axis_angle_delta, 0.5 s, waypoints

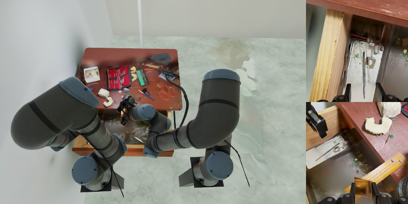R 331 168 51, 31 48 -82, 84 -54 0, 27. L 324 407 -50, 7 -1 -100, 20 -98 2, 41. Camera -112 18 1021, 49 -3 -87, -4 -100 2

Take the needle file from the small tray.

right position: 0.0 0.0 0.0; gripper: 0.0
left position: -4.8 -3.0 -3.8; rotation: 0.09 0.95 0.31 4.3; gripper: 4.0
